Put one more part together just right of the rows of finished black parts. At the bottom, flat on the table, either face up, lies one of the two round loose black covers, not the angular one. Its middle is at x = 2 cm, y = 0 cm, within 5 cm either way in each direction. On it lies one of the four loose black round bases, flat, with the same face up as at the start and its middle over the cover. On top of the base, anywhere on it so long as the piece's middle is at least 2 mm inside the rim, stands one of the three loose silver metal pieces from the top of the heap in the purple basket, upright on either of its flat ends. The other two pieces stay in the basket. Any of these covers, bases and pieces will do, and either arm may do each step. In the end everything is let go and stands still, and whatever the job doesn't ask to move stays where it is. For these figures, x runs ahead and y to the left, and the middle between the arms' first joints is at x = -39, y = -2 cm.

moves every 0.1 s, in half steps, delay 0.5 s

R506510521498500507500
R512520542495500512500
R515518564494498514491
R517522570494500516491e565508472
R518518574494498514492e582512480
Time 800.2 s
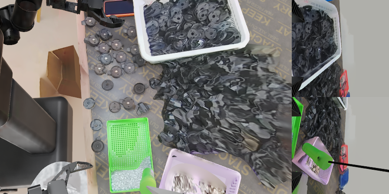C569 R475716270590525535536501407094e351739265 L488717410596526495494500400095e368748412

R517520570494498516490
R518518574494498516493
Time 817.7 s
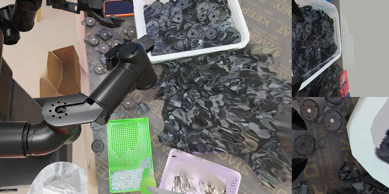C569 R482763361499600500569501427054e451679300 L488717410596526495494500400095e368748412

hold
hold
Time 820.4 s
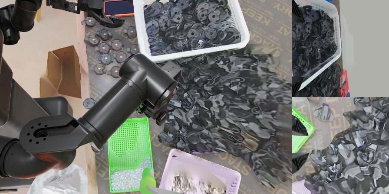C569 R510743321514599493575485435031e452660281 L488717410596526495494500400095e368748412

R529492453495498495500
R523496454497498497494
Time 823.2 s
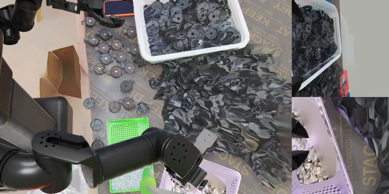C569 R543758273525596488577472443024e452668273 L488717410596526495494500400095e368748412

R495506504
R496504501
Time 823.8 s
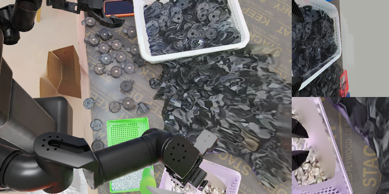C569 R543759273526596488577472443024e452671272 L488717410596526495494500400095e368748412

hold
hold
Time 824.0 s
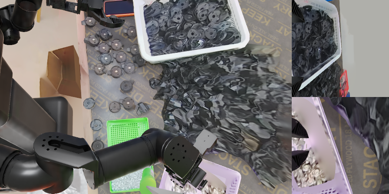C569 R543760273525596488577472443024e452671272 L488717410596526495494500400095e368748412

R499512498
R498524499
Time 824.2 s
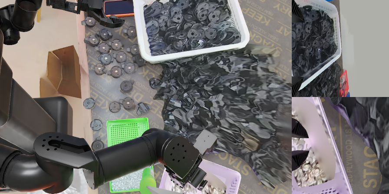C569 R543760273525596488577472443024e452671272 L488717410596526495494500400095e368748412

R498524501
R499514504
R499510504500500500476
R497508505500500500476
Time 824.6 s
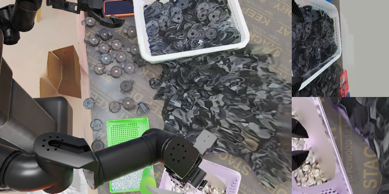C569 R543760273525596488577473442024e452671272 L488717410596526495494500400095e368748412

R497508505501500502484
R495506505501498502493
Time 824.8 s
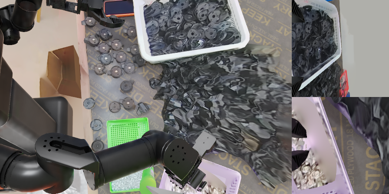C569 R543762272525596488577472442024e452672272 L488717410596526495494500400095e368748412

R497506505501498502493
R495506504501500502493
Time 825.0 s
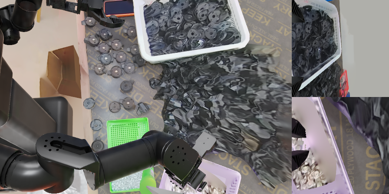C569 R543763272526596488577472442016e452673273 L488717410596526495494500400095e368748412

R495482504
R495458505
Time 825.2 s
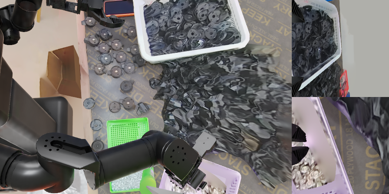C569 R543763272526596488576472442008e452673273 L488717410596526495494500400095e368748412

R500422506
R502400506
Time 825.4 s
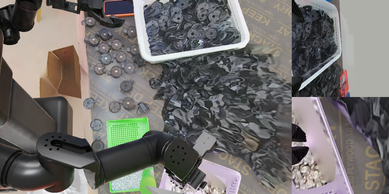C569 R543763272526596488577472442008e452673273 L488717410596526495494500400095e368748412

R502412508
R502432506
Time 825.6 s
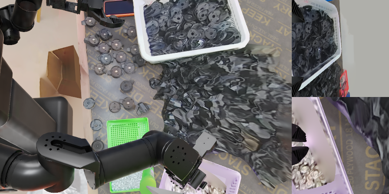C569 R543763272525596488577472442008e452673273 L488717410596526495494500400095e368748412

R501466502e495488489
R502484499e497500490
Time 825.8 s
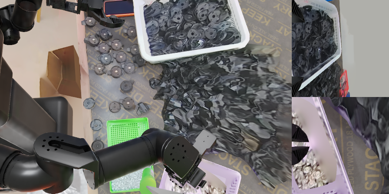C569 R542757273524596488577473442008e451668272 L488717410596526495494500400095e368748412

R499500504
hold
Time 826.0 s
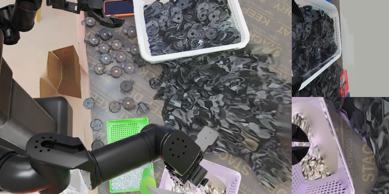C569 R542747274525596488577473442008e451663270 L488717410596526495494500400095e368748412

hold
hold
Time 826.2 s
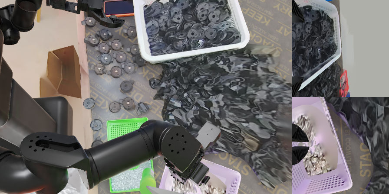C569 R542743273525596487577472442008e450661270 L488717410596526495494500400095e368748412

hold
R489488520
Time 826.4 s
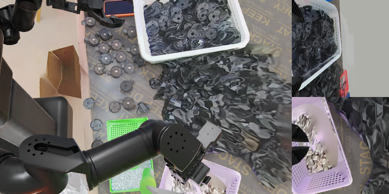C569 R542743274525596488577473442008e450661269 L488717410596526495494500400095e368748412

R475478538
R466478557
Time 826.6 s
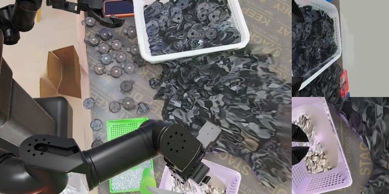C569 R542743274525596488577473442008e450661269 L488717410596526495494500400095e368748412

R462482560
R460488565502502499493
R462490564
R460496565500502500493
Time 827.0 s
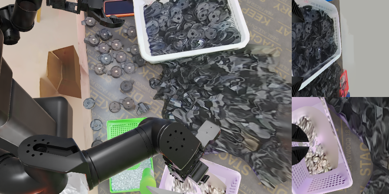C569 R540742276525596487576473442008e450660269 L488717410596526495494500400095e368748412

R458502565501502502493
R473502547
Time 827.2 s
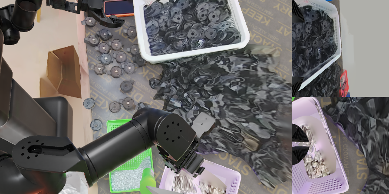C569 R535740283525596487576473442008e450658268 L488717410596526495494500400095e368748412

R473502545500502500493
R464504551
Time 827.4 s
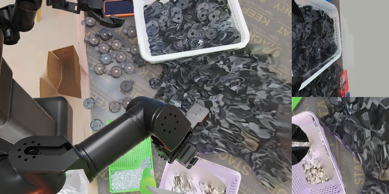C569 R532739289526596487575472440008e450657269 L488717410596526495494500400095e368748412

R457506570502502501493e505500526
R473504545e501486518
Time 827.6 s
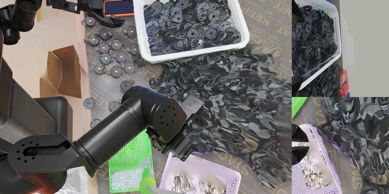C569 R527739295525596487575472439008e450657270 L488717410596526495494500400095e368748412

R480500534
R471502545498504499493
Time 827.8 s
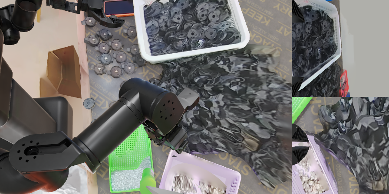C569 R525739298525596486574471439008e450659271 L488717410596526495494500400095e368748412

R460508565
R474508540
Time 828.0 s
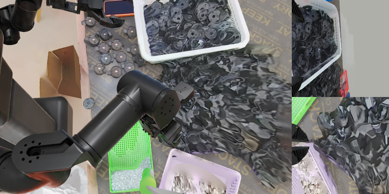C569 R520740306524596487574473438008e451659273 L488717410596526495494500400095e368748412

R477508535500502500493e498482517
R468512548502504499493e498476523
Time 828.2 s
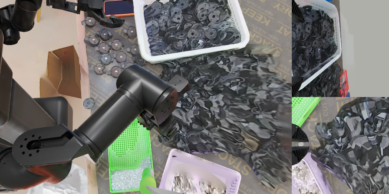C569 R519740308525596486573472437008e451659275 L488717410596526495494500400095e368748412

R463510556
R477506531
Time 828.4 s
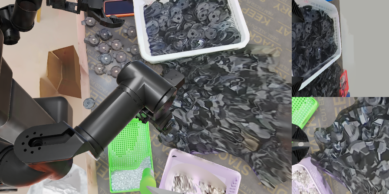C569 R515740313525596486572472437008e451659277 L488717410596526495494500400095e368748412

R477508535498502501493
R469512546
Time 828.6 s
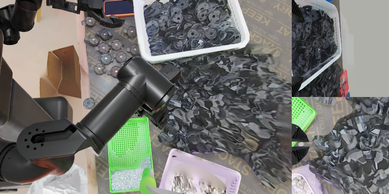C569 R512742319524596487572474435008e452659279 L488717410596526495494500400095e368748412

R461516561
R477510535
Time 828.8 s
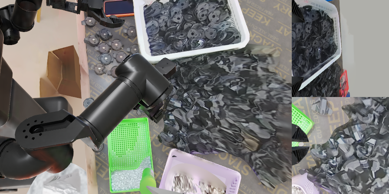C569 R508743324524596487571473435008e452657281 L488717410596526495494500400095e368748412

R477508535499502498493
R469512546
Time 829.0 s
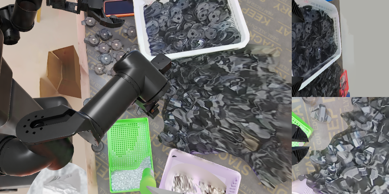C569 R506744327524596486571473435008e452657283 L488717410596526495494500400095e368748412

R456516560498502501493
R473510536
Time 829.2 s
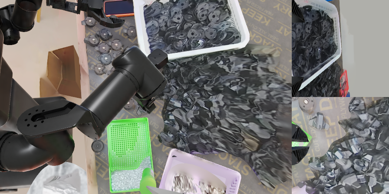C569 R502746334523596486570473434008e452657286 L488717410596526495494500400095e368748412

R477512535e501520518
R469514546e502528522
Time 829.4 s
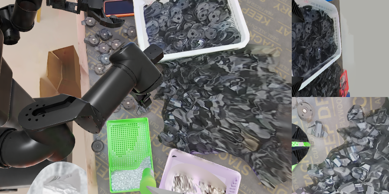C569 R500746336524596486570473434008e452657288 L488717410596526495494500400095e368748412

R454520566502502501493
R472512541
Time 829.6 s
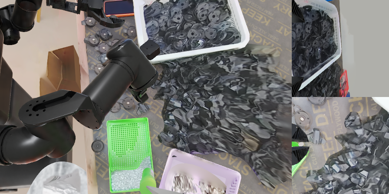C569 R497748342524596485569473433008e452657290 L488717410596526495494500400095e368748412

R474522534
R470534541498502501493e501546527
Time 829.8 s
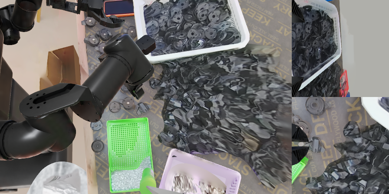C569 R494748345524596484568472433008e451658293 L488717410596526495494500400095e368748412

R466534542e501552525
R476540527
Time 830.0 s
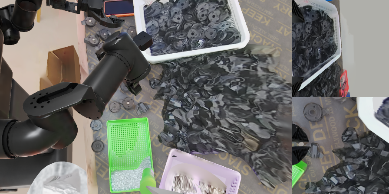C569 R490750352524596485567472432008e452661296 L488717410596526495494500400095e368748412

R490544515
R492538508
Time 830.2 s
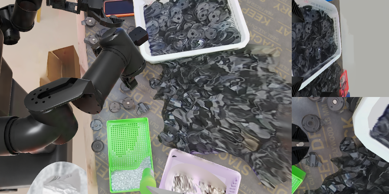C569 R488752355524596485567472431008e451663299 L488717410596526495494500400095e368748412

R491522506
R497510505
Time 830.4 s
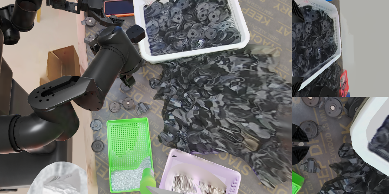C569 R484756360524596484567472432008e451667301 L488717410596526495494500400095e368748412

R498508501
R496504501501500502515e500498500
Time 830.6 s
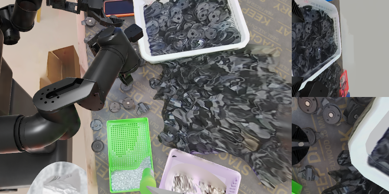C569 R484758361524596484567471431008e451671302 L488717410596526495494500400095e368748412

R500500500500500500515
R502498499500500500513
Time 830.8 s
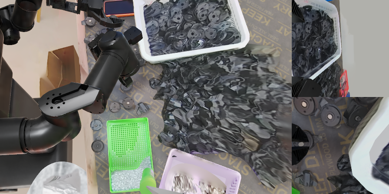C569 R483762361523596484567472431008e451677302 L488717410596526495494500400095e368748412

R502498499500500500505
hold
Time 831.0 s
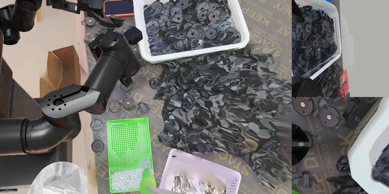C569 R483763362523596484567472431008e451678302 L488717410596526495494500400095e368748412

hold
hold
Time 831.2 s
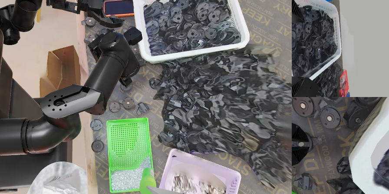C569 R483763362523596484567473431016e451678302 L488717410596526495494500400095e368748412

hold
R500478500500500500505
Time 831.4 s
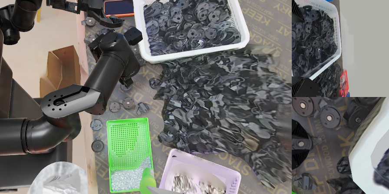C569 R483763362523596484567473431020e451678302 L488717410596526495494500400095e368748412

R498454501500500500505
R499426490499500498519
R499410480499500498517
R501422481502500499522e501430473
R500442485502500499514e497436482
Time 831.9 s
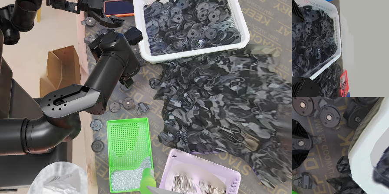C569 R483762361523596484567473431021e451677302 L488717410596526495494500400095e368748412

R503470487499500498508
R503492495
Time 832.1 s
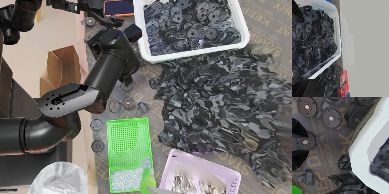C569 R483757361523596484567473431026e452674301 L488717410596526495494500400095e368748412

hold
hold
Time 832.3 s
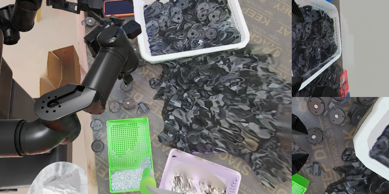C569 R482747359522596485567474431041e452667298 L488717410596526495494500400095e368748412

hold
hold
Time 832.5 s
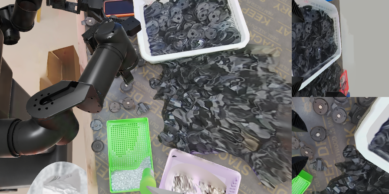C569 R482743358523596484567473431047e452663297 L488717410596526495494500400095e368748412

hold
hold
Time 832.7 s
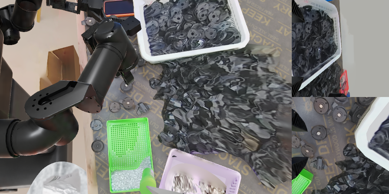C569 R482743358523596484567473431048e452662296 L488717410596526495494500400095e368748412

hold
hold
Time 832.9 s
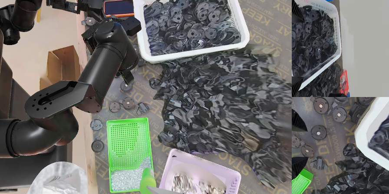C569 R482743358523596484567473431048e452662296 L488717410596526495494500400095e368748412

hold
hold
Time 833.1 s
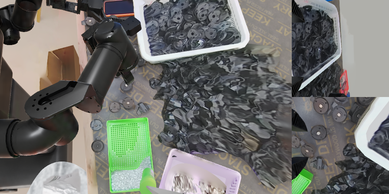C569 R482743358523596484567473431048e452662296 L488717410596526495494500400095e368748412

hold
hold
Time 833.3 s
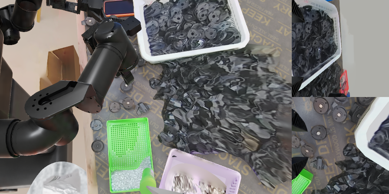C569 R482743358523596484567473431048e452662296 L488717410596526495494500400095e368748412

hold
hold
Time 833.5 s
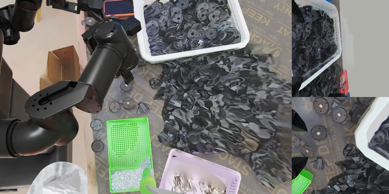C569 R482743358523596484567473431048e452662296 L488717410596526495494500400095e368748412

done
